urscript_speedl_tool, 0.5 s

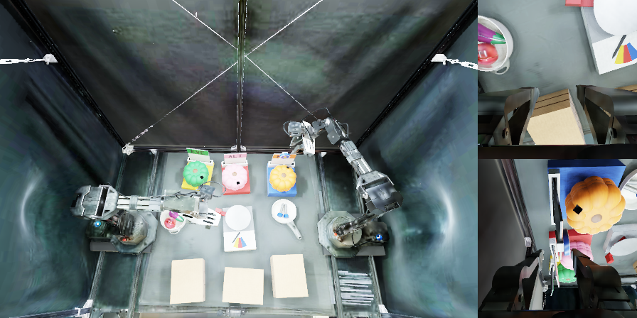R 250 1012 553, -51 86 -2, -2 -4 -100, 35. L -135 1029 223, -1 100 0, 96 1 -27, 40. Camera 1244, 1 90 44, 100 -1 0

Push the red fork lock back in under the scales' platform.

halt
